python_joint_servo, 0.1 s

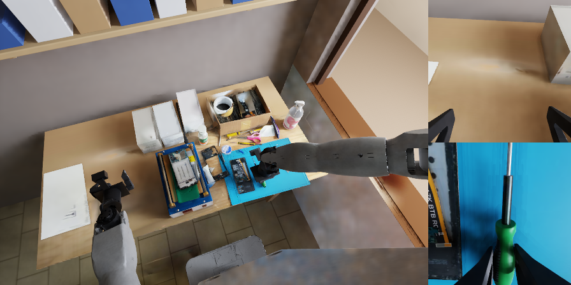R joints -37 -50 90 89 -115 -29 -47, 384 -239 19, -1 -1 -100, 2 -100 1, 21. L joints -13 8 6 -88 8 12 3, 549 338 121, 89 6 -44, 7 -100 0, 89. Torso joints -36. Base. Head -18 62. Camera 178 37 915, 43 -14 -89, -32 -95 -1
right.servo_j([-0.648, -0.867, 1.563, 1.553, -2.012, -0.513, -0.813])
right.gripper.move(0.021)
left.servo_j([-0.231, 0.134, 0.105, -1.534, 0.141, 0.206, 0.044])
left.gripper.move(0.089)
torso.move(-0.036)
base.move(0.000, 0.000, 0.000)
head.move(-0.317, 1.086)

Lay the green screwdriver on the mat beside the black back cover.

right.servo_j([-0.650, -0.867, 1.563, 1.553, -2.013, -0.513, -0.813])
right.gripper.move(0.009)
base.move(0.000, 0.000, 0.001)
